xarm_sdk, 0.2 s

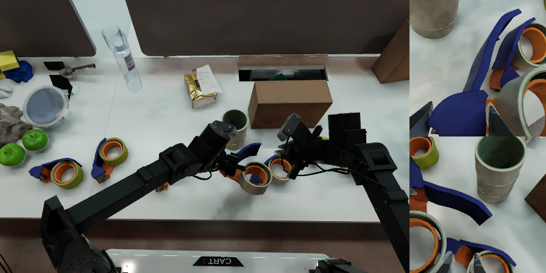R 309 -180 208, 39 58 -72, 82 -58 -2, 15. L 304 -35 154, 38 -44 -81, -44 -86 26, 40. Camera -2 5 852, 48 3 -88, 2 -100 -3
right.set_servo_cartesian([309.1, -180.2, 207.8, -178.7, -44.3, 54.0])
right.set_gripper_position(154)
left.set_servo_cartesian([304.1, -35.4, 153.8, 162.3, -31.5, -17.9])
left.set_gripper_position(398)

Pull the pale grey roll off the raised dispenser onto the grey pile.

right.set_servo_cartesian([309.0, -180.2, 193.9, -178.7, -44.3, 53.9])
right.set_gripper_position(144)
left.set_servo_cartesian([324.3, -66.5, 160.3, 158.6, -44.6, -14.5])
left.set_gripper_position(0)
